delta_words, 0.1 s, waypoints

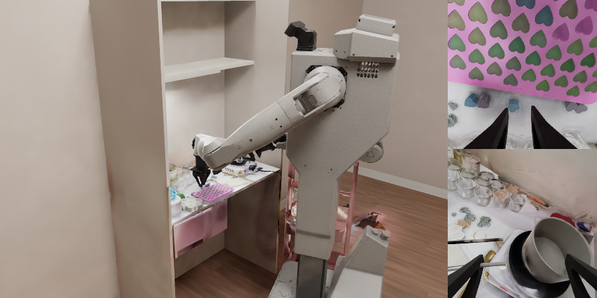R 106 760 2043, -84 41 35, 24 -29 93, 89. L -109 864 1865, 0 100 -1, -50 -1 -87, 24. Camera 897, 0 34 94, 100 0 0

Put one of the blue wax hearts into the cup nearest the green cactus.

R right 0 L right 2 down 3 away 4 tipaway 0 open 1
